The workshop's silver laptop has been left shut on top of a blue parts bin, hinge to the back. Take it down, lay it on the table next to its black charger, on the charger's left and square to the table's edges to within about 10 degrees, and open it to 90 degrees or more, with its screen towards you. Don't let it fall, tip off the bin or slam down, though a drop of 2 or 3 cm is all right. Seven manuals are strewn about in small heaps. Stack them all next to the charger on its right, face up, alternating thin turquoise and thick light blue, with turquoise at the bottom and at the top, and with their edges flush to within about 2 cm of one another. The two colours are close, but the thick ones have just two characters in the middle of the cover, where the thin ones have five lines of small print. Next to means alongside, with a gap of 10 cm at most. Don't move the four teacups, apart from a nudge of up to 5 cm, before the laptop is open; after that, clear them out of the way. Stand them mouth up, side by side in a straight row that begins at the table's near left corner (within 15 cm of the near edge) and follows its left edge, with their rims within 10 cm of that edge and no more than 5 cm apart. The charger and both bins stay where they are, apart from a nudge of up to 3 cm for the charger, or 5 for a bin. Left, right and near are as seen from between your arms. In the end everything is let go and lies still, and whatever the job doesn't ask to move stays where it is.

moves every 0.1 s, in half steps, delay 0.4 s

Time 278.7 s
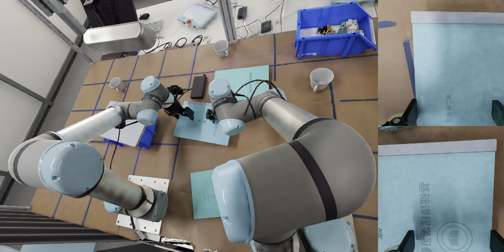C557 R465711360486599504594515469088 L417711376514599496594485470088

R530498538 L537500531
R531498540500496502500 L537502531500498500500
R531498540 L537502531
R531498540 L538502533
R529498540 L538502533500496500500
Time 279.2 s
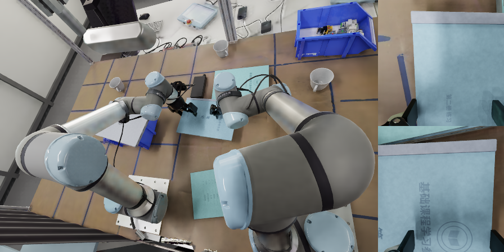C557 R470711366486599504594515471088 L421712381515599495595485471088

R528498538500496502500 L538500533
R528500536 L535500529
R528500536 L535500529
R528500536 L535500529
R528498538500496502500 L537500531500498498500
